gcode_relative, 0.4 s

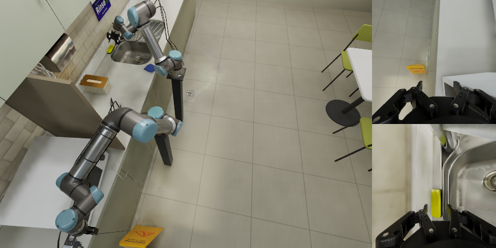R 714 -497 82, 53 1 -85, -85 -1 -53, 58. L 161 1069 186, 15 19 -97, 98 6 17, 88. Camera -353 928 1293, 10 -47 -87, -98 -21 0

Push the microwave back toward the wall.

T1 G91 G1 X0.0 Y0.0 Z0.0 A0.0 B0.0 C0.0 S58.2
T2 G91 G1 X2.7 Y0.3 Z-0.2 A0.0 B0.0 C0.0 S87.6
